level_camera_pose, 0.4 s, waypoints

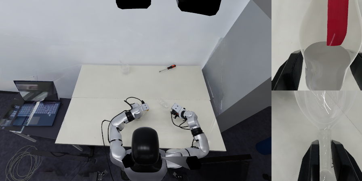R 246 936 467, -51 66 55, 60 -18 78, 13. L -7 981 471, 6 97 23, 40 19 -90, 57. Camera 1043, -1 82 57, 100 2 0
R562734367449566555560482578013 L498745368506597523540519410057

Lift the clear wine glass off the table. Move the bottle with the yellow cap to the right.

R561734367449566555560482578000 L504736378540578549557520421016
